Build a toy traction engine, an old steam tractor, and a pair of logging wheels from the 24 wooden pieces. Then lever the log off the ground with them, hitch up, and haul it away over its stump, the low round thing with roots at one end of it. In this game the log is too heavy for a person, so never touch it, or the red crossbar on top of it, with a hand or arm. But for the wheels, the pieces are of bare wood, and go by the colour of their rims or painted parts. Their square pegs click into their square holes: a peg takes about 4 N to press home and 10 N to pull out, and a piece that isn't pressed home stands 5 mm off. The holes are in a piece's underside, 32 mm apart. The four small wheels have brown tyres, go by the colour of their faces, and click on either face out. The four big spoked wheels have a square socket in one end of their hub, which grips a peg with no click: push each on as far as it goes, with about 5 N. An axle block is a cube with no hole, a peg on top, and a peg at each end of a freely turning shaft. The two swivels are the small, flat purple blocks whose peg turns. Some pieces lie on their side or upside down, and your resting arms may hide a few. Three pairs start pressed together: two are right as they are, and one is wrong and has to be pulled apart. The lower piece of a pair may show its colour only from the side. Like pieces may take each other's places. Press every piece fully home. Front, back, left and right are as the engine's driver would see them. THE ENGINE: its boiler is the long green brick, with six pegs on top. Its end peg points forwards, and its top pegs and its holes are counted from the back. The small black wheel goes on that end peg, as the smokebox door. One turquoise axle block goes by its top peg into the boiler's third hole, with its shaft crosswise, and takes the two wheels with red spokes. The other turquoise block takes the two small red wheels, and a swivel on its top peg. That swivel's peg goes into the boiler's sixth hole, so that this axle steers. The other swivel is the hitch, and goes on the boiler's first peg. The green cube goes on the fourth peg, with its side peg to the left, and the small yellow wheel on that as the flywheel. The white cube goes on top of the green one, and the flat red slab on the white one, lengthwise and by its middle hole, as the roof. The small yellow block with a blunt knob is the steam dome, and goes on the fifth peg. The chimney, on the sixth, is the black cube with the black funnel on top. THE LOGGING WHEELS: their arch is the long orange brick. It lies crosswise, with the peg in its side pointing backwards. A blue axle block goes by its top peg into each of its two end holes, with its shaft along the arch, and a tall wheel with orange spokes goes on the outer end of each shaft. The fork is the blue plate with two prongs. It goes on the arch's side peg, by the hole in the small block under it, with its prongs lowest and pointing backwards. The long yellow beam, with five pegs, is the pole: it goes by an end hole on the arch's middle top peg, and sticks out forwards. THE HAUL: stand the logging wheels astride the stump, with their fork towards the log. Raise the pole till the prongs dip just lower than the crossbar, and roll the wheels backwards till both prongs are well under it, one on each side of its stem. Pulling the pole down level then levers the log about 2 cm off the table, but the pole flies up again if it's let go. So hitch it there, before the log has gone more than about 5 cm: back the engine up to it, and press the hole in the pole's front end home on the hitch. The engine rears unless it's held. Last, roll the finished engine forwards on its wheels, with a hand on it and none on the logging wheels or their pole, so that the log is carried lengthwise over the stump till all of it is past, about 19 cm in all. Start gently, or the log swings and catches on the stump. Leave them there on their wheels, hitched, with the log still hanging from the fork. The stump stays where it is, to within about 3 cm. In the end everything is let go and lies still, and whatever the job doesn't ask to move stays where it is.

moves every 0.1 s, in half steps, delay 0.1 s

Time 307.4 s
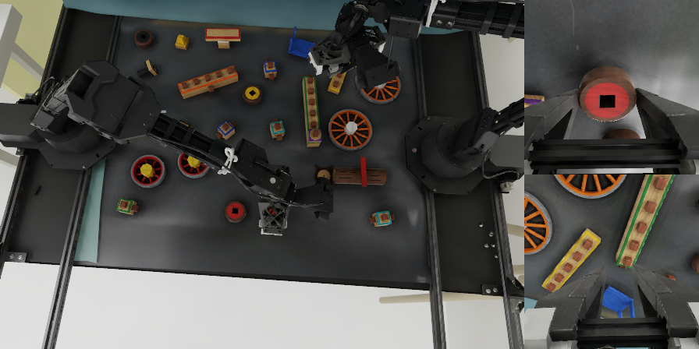C574 R545667362506600501407506465024 L504700290498600496491496400051

L506488498
L504490500
L502492500
L502492498
